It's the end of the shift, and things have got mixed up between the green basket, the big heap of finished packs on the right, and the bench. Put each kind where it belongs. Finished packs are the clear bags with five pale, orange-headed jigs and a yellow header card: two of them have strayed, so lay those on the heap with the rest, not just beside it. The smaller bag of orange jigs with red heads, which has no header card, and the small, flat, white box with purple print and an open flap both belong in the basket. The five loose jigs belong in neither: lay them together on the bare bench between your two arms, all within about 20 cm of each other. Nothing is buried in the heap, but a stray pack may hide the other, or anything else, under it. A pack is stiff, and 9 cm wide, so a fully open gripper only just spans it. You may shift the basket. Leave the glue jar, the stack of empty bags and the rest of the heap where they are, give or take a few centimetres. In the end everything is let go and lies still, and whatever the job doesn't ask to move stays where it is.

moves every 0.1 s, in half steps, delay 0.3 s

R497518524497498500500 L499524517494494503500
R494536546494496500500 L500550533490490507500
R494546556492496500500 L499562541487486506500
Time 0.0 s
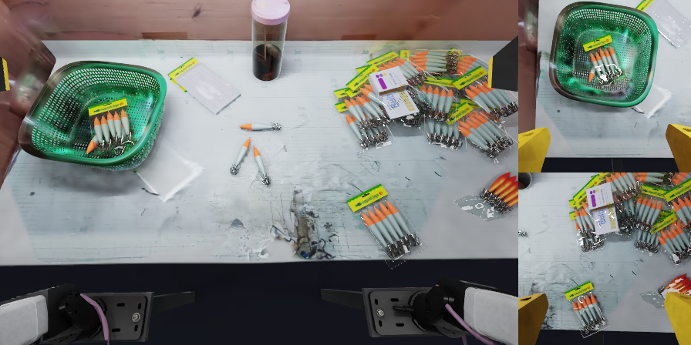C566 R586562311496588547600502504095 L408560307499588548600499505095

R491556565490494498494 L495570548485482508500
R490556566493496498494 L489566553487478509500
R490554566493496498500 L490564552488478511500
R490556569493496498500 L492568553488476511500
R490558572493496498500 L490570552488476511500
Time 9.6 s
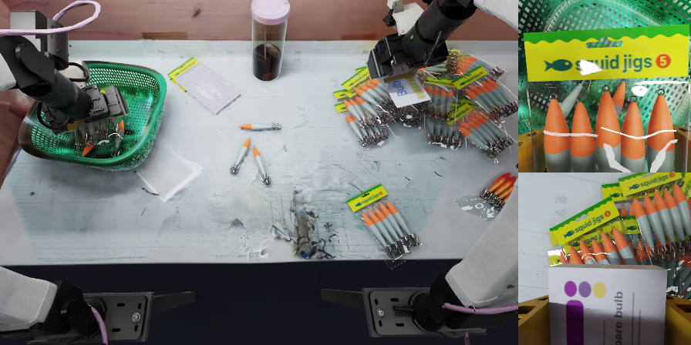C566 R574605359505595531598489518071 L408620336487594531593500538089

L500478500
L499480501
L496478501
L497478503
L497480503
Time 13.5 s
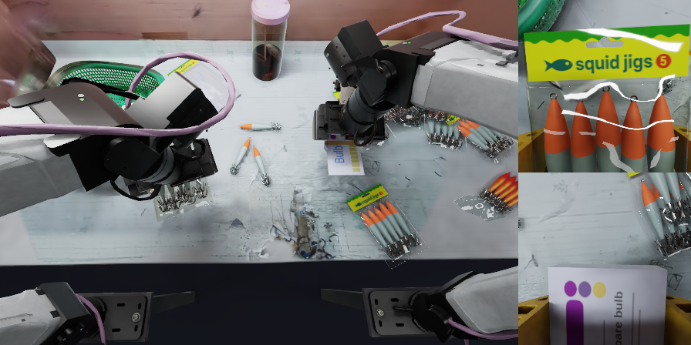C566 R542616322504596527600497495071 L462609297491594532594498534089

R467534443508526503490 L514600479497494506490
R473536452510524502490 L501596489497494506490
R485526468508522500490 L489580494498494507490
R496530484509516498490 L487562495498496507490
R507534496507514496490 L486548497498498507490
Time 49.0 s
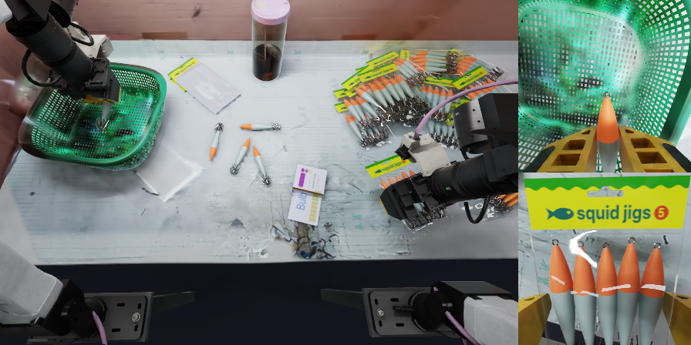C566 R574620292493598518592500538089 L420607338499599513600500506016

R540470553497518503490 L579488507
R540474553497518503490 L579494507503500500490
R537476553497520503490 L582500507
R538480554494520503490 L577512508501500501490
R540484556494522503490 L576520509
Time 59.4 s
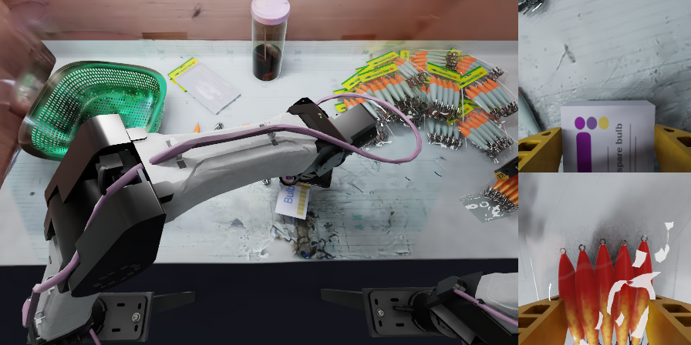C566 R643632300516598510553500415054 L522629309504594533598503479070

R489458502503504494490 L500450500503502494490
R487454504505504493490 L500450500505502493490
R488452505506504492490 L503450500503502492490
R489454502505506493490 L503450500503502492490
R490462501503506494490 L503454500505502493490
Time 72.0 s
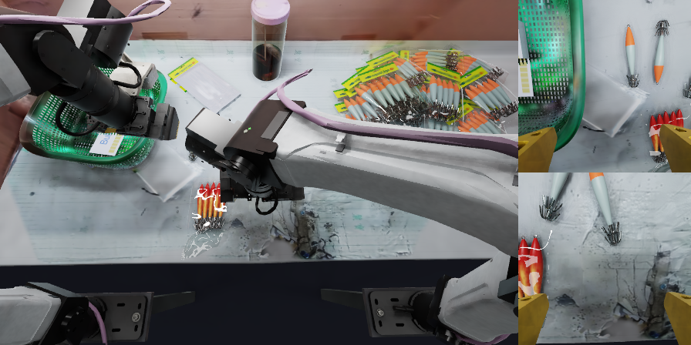C566 R502620294504598520600495505094 L446603318504597526599499488084

R570450515505488512500 L544532447498484504500
R570450515505488512500 L543540453500484503500
R573452512504488510500 L543544458501486501500
R573454509504488510500 L541548462503486500500
R572456505502486509500 L540548466504486502500
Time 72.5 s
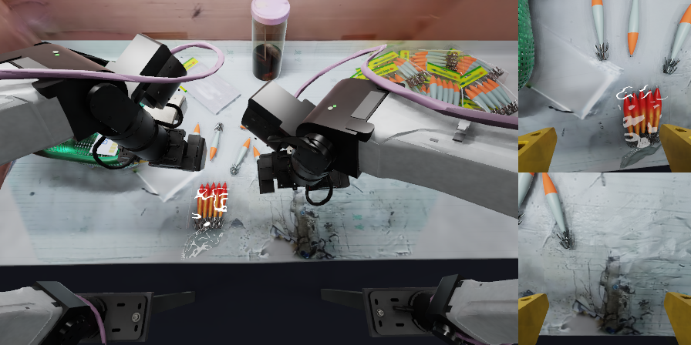C566 R520612297502597522599496510094 L459609304502598520599500490084

R564460504502486509500 L537546472503486503500
R552464501501488510500 L531544480503486503500
R541470501501488510500 L522544485501488504500
R531474499501490510500 L513540488501490504500
R517478498502492509500 L505530493501492504500
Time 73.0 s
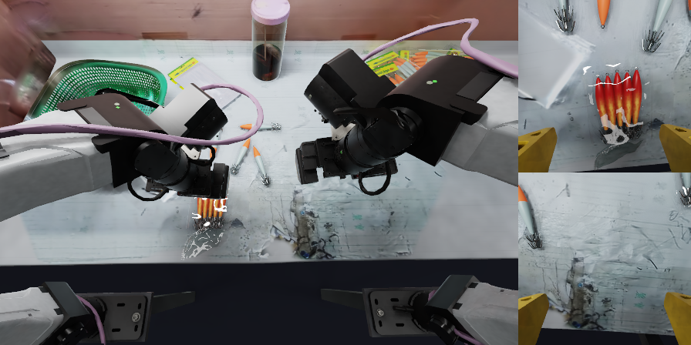C566 R535606300500597524599497513094 L469617295502598519600499492084

R514480498502494509500 L500528497503492506500
R513480499504494510500 L494530500503494506500
R514480501504496510500 L493534498501494507500
R514478501504496510500 L490536498501496507500
R511478501504498510500 L492534500501496507500
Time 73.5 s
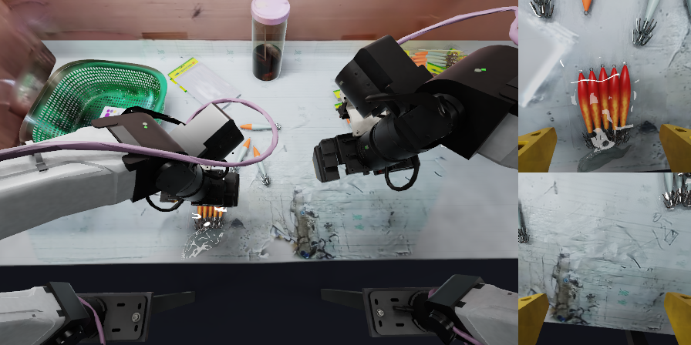C566 R542604300499597523598497518094 L473621292503598519600498495084

R511478501504498510500 L493532501501496507500
R508478500505498512500 L493528501501496507500
R503480500505498512500 L492522500501498507500
R497482500505498512500 L489518499501498507500
R494484500504500510500 L489514499501498507500
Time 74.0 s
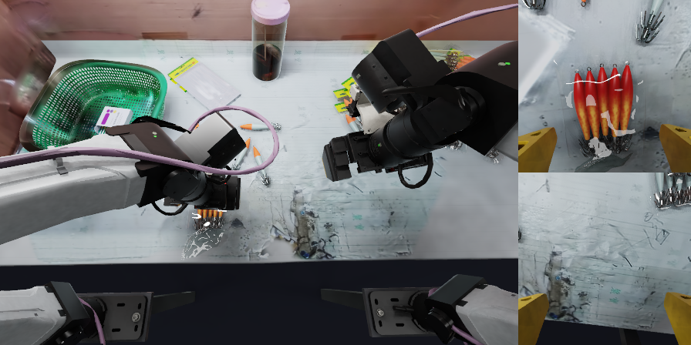C566 R546603301499597522598496520094 L474626292503598519600498496084

R494484500504500510500 L489514499501498507500
R494484500504502510500 L487514498500498508500
R496486501505500509500 L489514497500498508500
R496490501504500507500 L493510498
R499496501 L496504498
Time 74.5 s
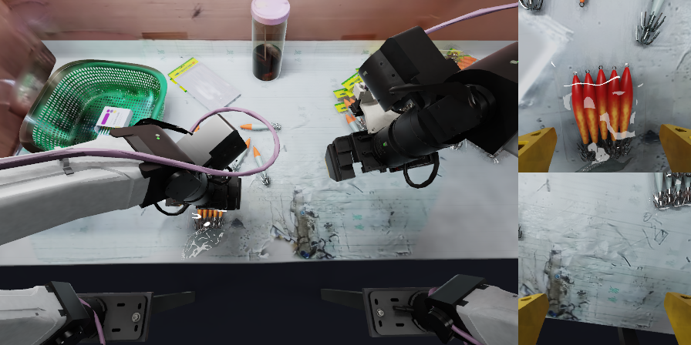C566 R547602300498597523598498521094 L474627292502598520600498496084

hold
hold
hold
hold
hold
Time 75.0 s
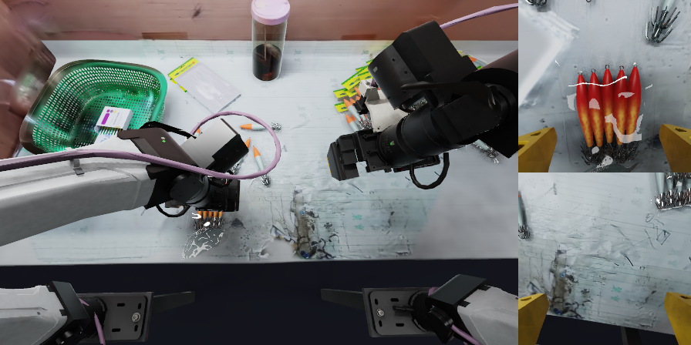C566 R547600300494597524598501521094 L473628292499598520600501497084

hold
hold
hold
hold
L501518504500502497500
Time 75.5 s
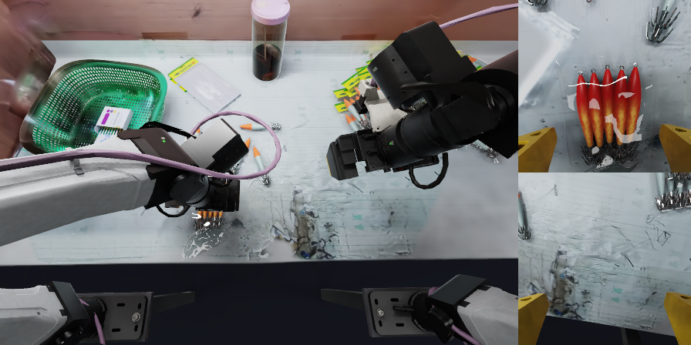C566 R546600300494597524598501521094 L473628292499598520600502497084

L502536509
L500548506
L501546504
L505534506
L508524509503502494500
L507516507
L503510506
L501504504501502499460
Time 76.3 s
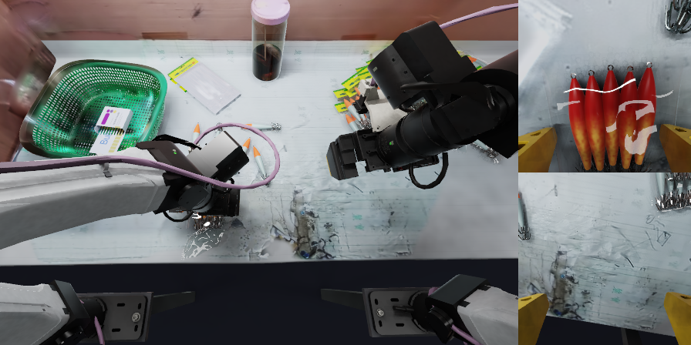C566 R546600300494597524598501521094 L472636292498598519600502497084

L500502503500502500460
L499504501500502500460
L497504500500502500460
L497502500500502500460
L497502500500502500460
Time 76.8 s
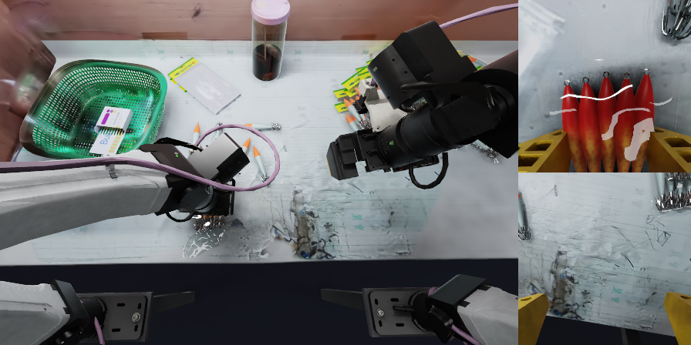C566 R546600300494597524598501521094 L473637293500598520600501497054

L496478501
L496454501
L479428516
L464402532
L466402539503500494490
L470418530
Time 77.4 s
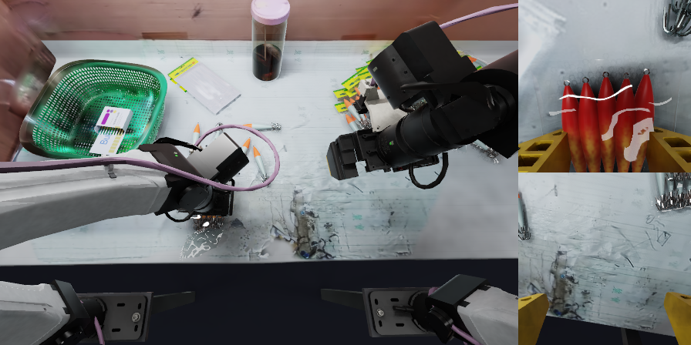C566 R546600300494597524598501521094 L472636292499598519600502496054

L487448509
L497468497497504497490
L506472497
L510470502502500493490
L513470505503500492490
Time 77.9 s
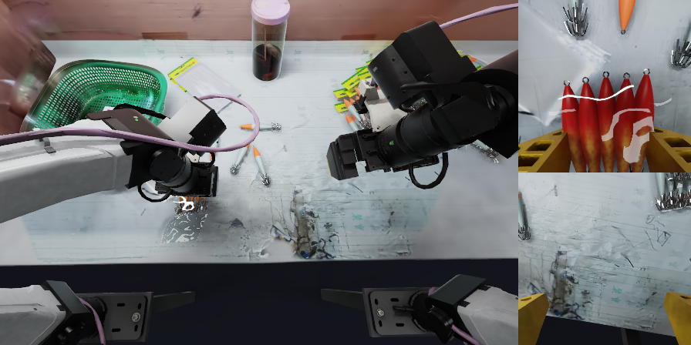C566 R546600300494597524598501521094 L465626298498598521600503497054

L511470506503500492490
L512472508505500493490
L508480506503500494490
L503492503
hold
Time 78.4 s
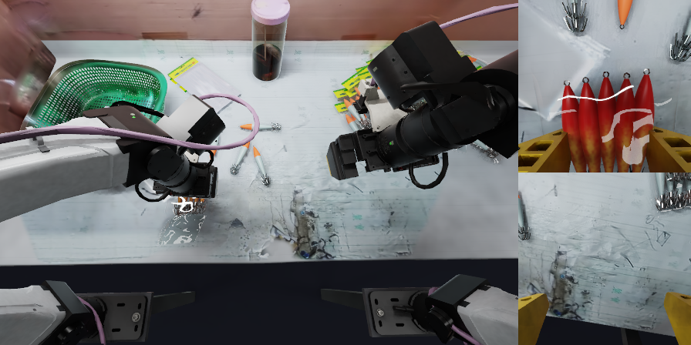C566 R546600300494597524598501521094 L465624298499598519600502496054

hold
hold
hold
L488474511
L478448520
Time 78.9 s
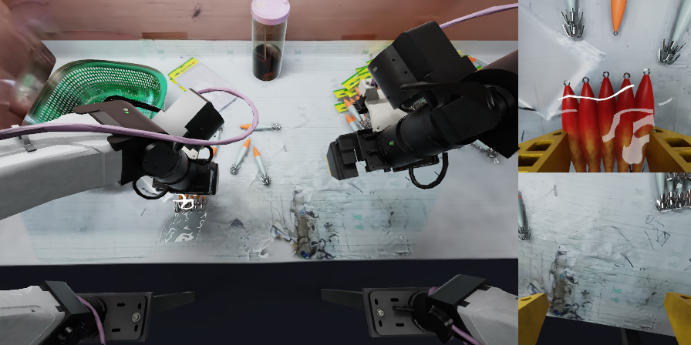C566 R546600300494597524598501521094 L466622298501598520600500496054

L460418536501502501490
L447404546501506501490
L439422542499508501490
L436446537496510504490
L435476532491512505490
L437488538493514504490
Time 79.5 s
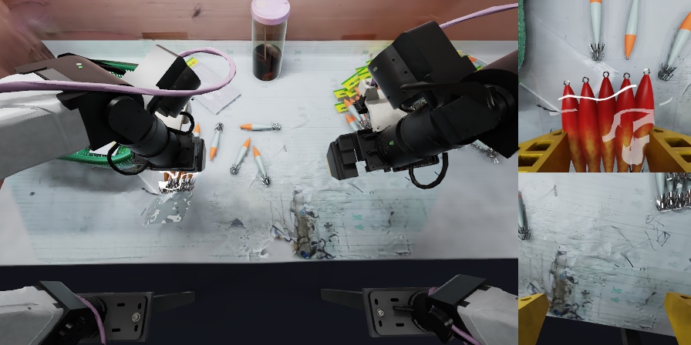C566 R546600300494597524598501521094 L460609306502597523600499498054

L441500545493514504490
L442510550491514502490
L445514553493514501490
L446514554494512500490
L445512555496512501490
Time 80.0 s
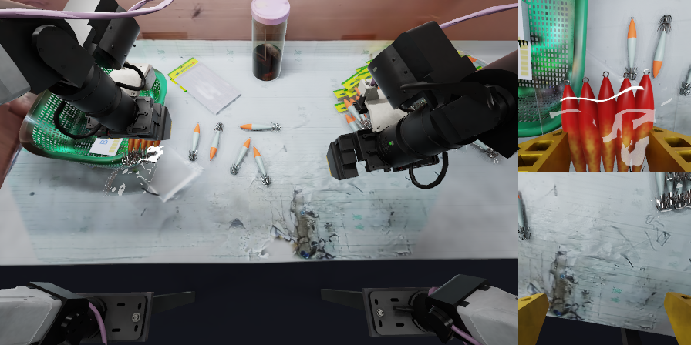C566 R546600300494597524598501521094 L445601316501598522600500497054

L445512558496512501490
L445514558496512501490
L445516558494512500490
L444518557496510498490
L446520557496510498490
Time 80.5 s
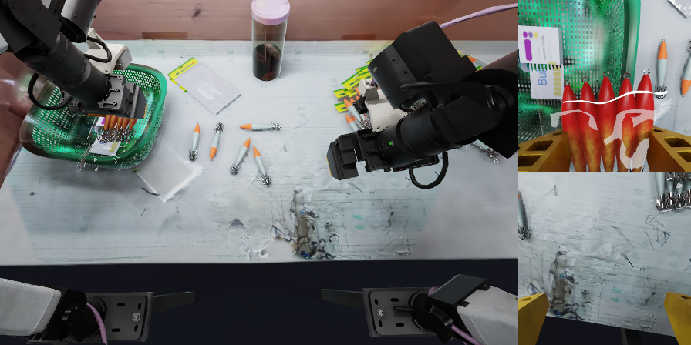C566 R546600300494597524598501521094 L432601327500598521600501494054

L446524554496510498490
L448530556496510498490
L449542554494510497490
L451552553494510497490
L460568545494510497490
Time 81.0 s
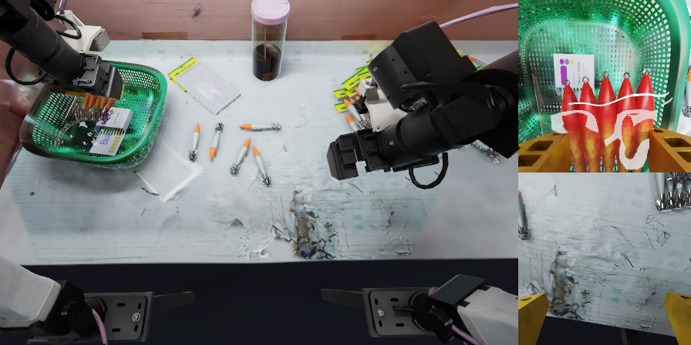C566 R546600300494597524598501521094 L418602339500598521600501492054

L470582538494510497490
L483592529497508497490
L492592527500506497490
L501580518
L504578513
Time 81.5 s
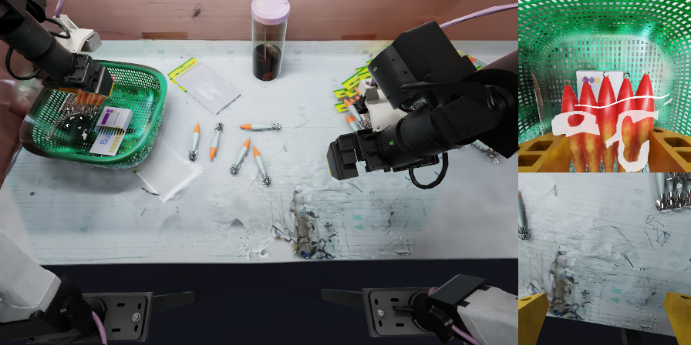C566 R546600300494597524598501521094 L408611347501598518599501489054

L504572510
L504570507
L505568506
L504562504
L504552502
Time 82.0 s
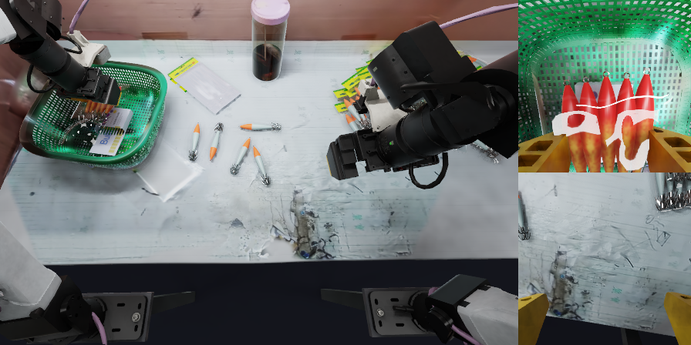C566 R546600300494597524598501521094 L407619349501598520599501487054

L506550500
L504550499
L506554497494502497490
L506558495494502497490
L506554495494500497490
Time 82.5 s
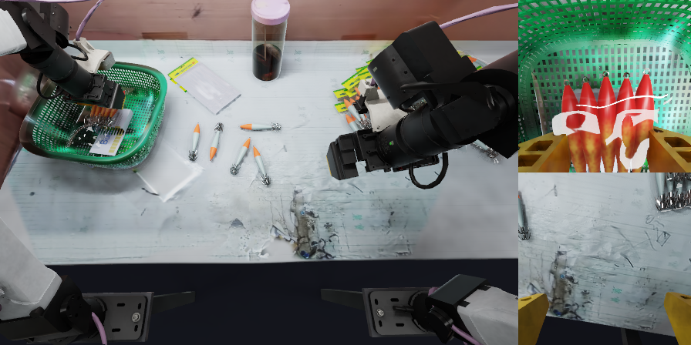C566 R546600300494597524598501521094 L407624350501598521599501487054

L506548495494500497490
L506542497494500497490
L506538497494500497522
L506538495494500497522
L506538495494500497519
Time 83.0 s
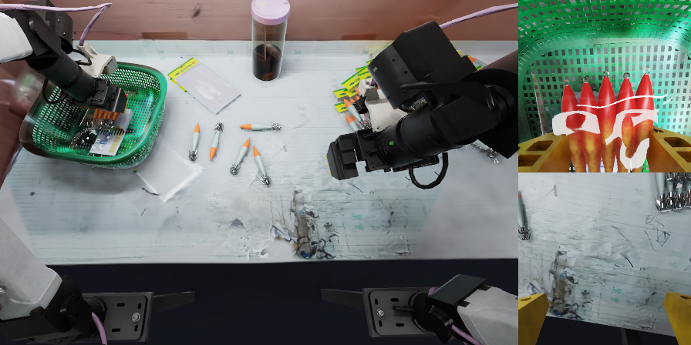C566 R546600300494597524598501521094 L407627350501598521599502487054

L507534493493500495500
L505524493494500497500
L503510497
hold
hold
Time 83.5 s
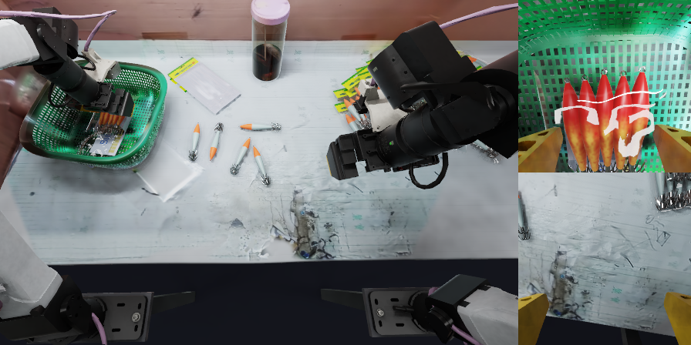C566 R546600300494597524598501521094 L407631349502598519599500487075

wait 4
L500472500
L500446500
L502406490500500500520
L502368487504500502520
L504348466506500500511
L508338447507500502500
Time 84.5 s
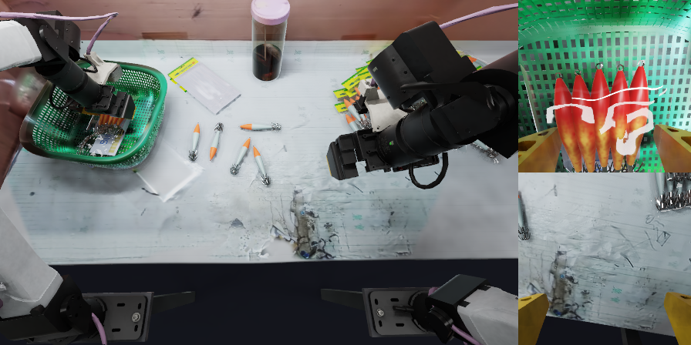C566 R546600300494597524598501521094 L407631348503599516599499487079

L509346432
L509358430
L508388441
L505412452
L503442465
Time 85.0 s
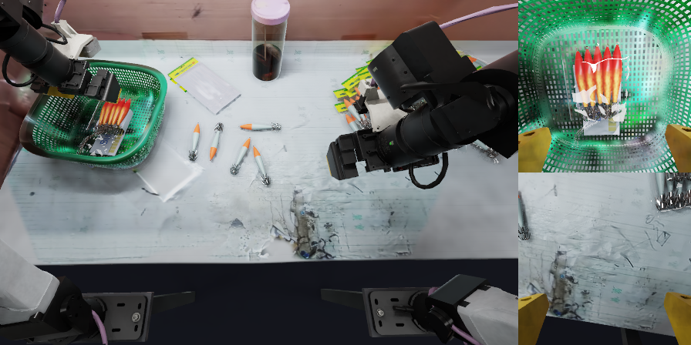C566 R546600300494597524598501521094 L408608342503598519599500487093

L502460479
L501468489
L499468496
L499466499507500502500
L499466499507500502500
